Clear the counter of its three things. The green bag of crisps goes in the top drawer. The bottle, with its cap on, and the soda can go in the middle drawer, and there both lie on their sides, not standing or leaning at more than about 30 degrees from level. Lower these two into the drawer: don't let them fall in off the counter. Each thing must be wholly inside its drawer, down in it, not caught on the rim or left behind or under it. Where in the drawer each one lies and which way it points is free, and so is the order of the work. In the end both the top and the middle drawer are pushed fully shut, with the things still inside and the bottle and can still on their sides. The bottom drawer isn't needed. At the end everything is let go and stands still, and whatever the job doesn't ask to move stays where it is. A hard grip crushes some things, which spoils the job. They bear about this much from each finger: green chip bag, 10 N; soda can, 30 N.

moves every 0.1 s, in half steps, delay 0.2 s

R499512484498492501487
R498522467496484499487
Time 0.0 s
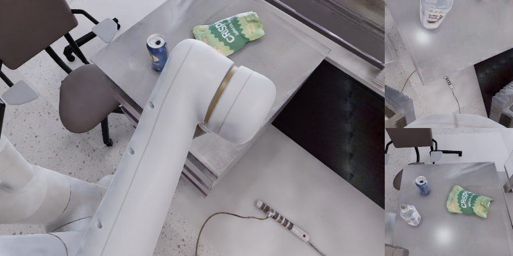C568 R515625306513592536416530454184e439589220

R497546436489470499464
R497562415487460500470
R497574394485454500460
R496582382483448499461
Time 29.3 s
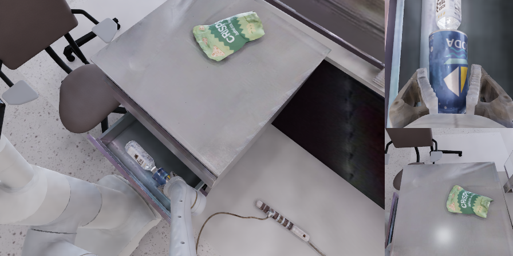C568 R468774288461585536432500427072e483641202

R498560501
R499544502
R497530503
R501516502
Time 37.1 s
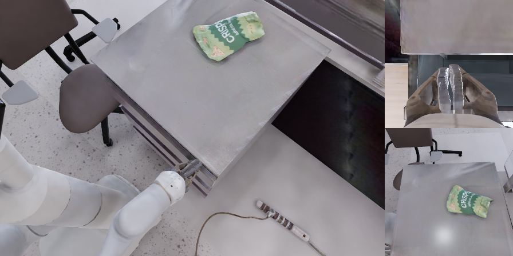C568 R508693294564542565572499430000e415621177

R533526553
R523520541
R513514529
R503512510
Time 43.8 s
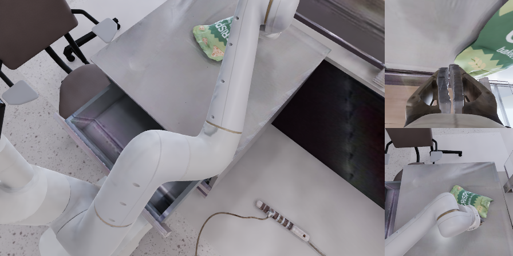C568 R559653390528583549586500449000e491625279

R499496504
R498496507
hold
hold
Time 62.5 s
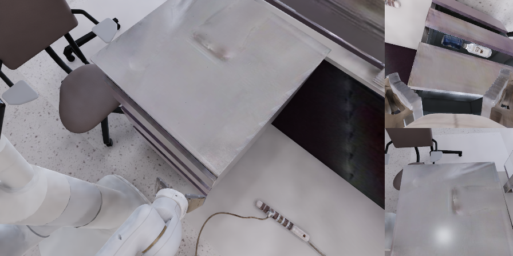C568 R491702272518587546593500463150e404606189

hold
hold
hold
hold
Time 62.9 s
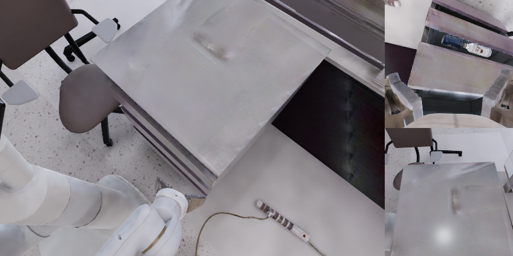C568 R491702272519587546593500463150e404606189

hold
hold
hold
hold
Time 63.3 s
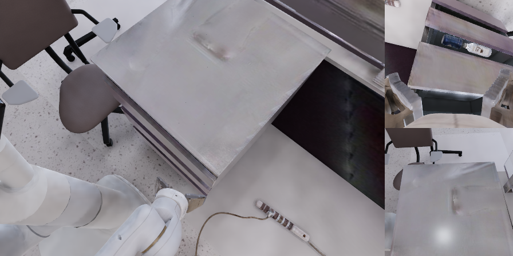C568 R491702272519587546593500463150e404606189

hold
hold
hold
hold
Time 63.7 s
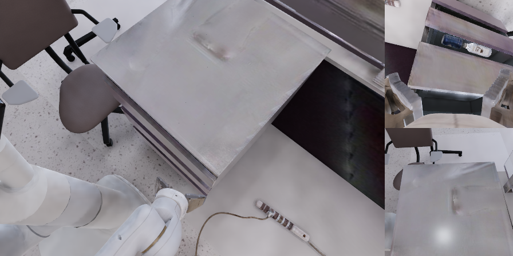C568 R491702272519587546593500463150e404606189

done
